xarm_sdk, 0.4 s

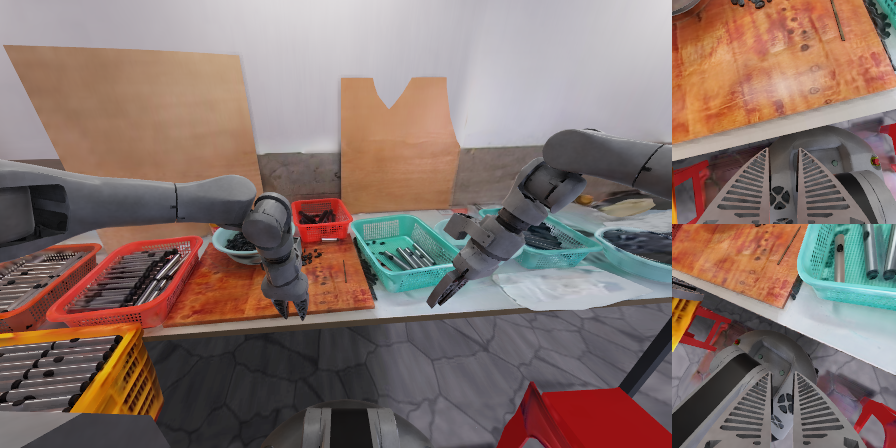R 257 -211 143, 11 39 -91, 54 -80 -28, 27. L 284 142 71, 26 -3 -97, -13 -99 -1, 35. Base. Camera -242 24 606, 89 1 -46, 1 -100 -1
right.set_servo_cartesian([257.1, -210.6, 143.3, -163.1, -17.3, 28.7])
right.set_gripper_position(191)
left.set_servo_cartesian([283.8, 142.4, 70.7, -179.6, -15.2, -7.4])
left.set_gripper_position(248)
base.move(0.0, 0.0, 0.0)

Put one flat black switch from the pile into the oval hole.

right.set_servo_cartesian([256.9, -210.4, 143.4, -163.1, -17.3, 28.7])
right.set_gripper_position(195)
left.set_servo_cartesian([283.9, 142.4, 70.7, -179.5, -15.2, -7.4])
left.set_gripper_position(257)
base.move(19.3, 2.4, -0.4)
